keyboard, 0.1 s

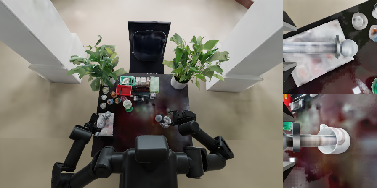R 222 1122 203, -46 88 5, -9 0 -100, 74. L -375 1229 151, 11 97 23, 90 0 -44, 62. Camera 1339, 0 94 35, 100 0 0

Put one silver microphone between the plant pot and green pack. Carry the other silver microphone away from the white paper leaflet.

R> a2 f10 w1 x14 L> d5 f5 w9 x2
